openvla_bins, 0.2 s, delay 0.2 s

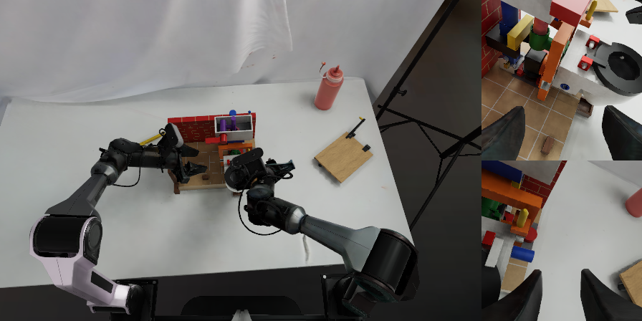R 68 13 830, 12 -38 92, 89 -37 -26, 31. L -124 1 854, 77 7 63, 42 69 -59, 61. Camera 940, -1 -42 -91

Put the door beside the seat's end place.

143 121 129 123 148 110 80 125 136 120 110 128 108 158
